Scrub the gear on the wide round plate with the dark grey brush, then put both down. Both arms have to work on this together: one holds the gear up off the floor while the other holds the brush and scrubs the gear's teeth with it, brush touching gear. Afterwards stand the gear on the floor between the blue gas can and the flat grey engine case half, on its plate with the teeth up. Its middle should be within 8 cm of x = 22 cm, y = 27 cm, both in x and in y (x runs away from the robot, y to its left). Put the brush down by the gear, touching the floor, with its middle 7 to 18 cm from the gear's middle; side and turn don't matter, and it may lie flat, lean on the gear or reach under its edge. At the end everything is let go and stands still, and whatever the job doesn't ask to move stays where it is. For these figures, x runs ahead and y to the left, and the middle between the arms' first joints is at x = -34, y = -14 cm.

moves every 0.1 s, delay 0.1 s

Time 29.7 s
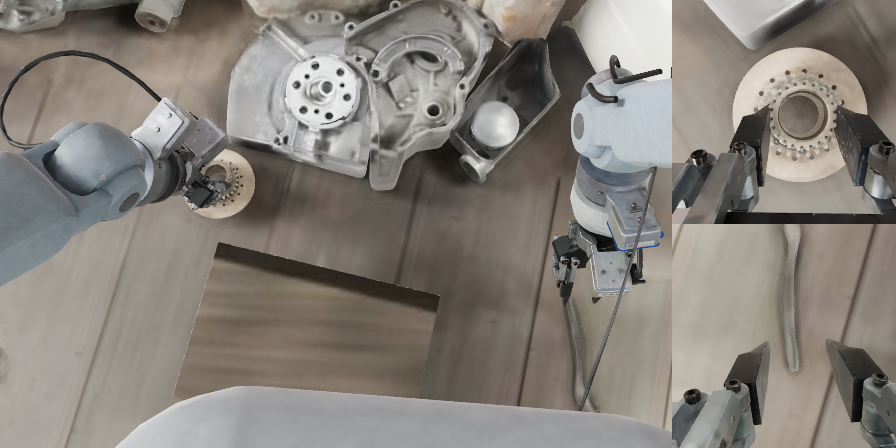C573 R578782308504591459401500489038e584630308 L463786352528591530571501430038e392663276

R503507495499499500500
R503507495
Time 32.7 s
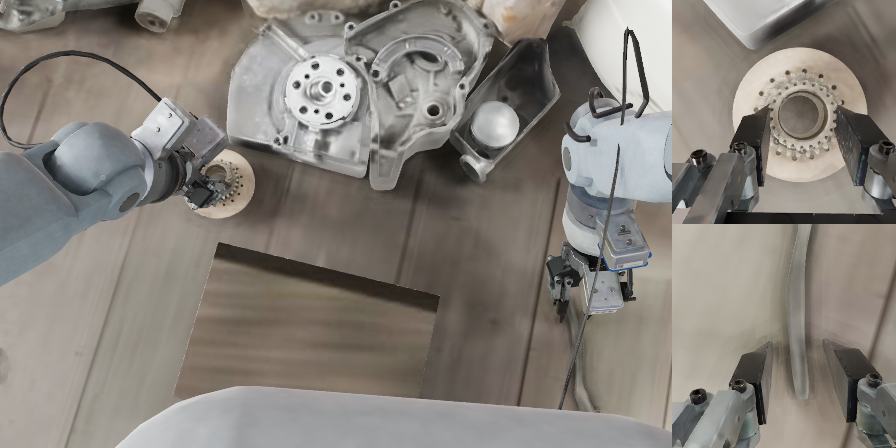C573 R579795306505590458401500487034e577643306 L463786352528591530571501430038e392663276

R500500500
hold
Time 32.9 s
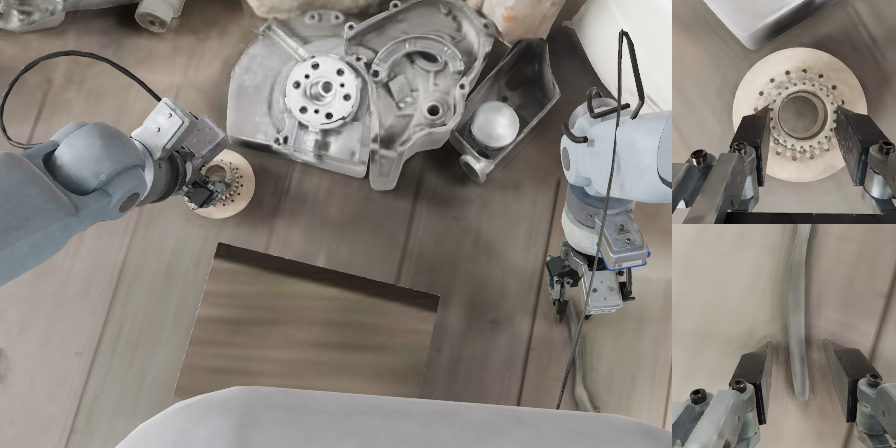C573 R579796306505590457401500487034e577644306 L463786352528591530571501430038e392663276

R500499500
hold
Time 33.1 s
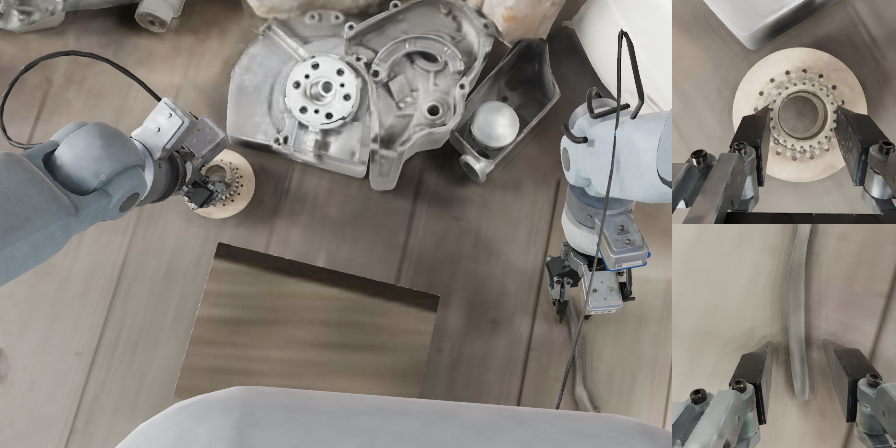C573 R579796306505590458401500487034e577644306 L463786352528591530571501430038e392663276

R500499500500500500467
R500499500500500500467
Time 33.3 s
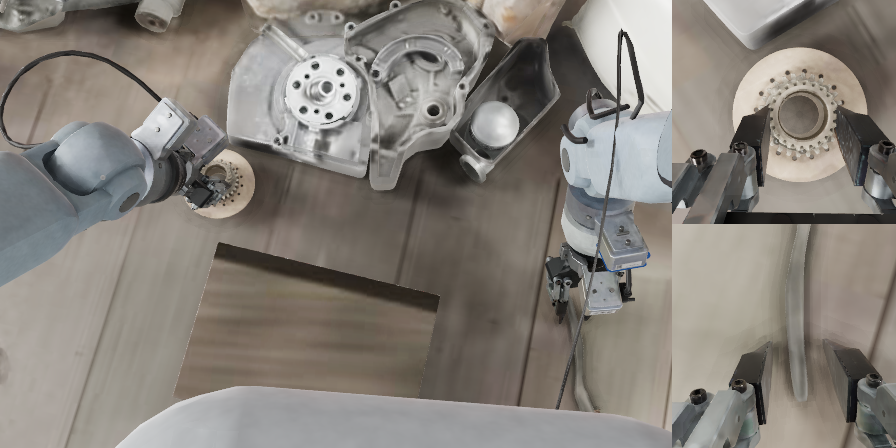C573 R579796305505590458401500487028e577643306 L463786352528591530571501430038e392663276

R500499501500500500478
R500499501500500500491
